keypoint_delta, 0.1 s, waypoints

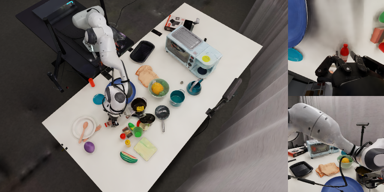R -239 1363 470, -27 95 -14, 45 0 -89, 55. Camera 1380, 0 89 45, 100 0 0

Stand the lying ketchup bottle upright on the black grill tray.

R500500499518500466482500537
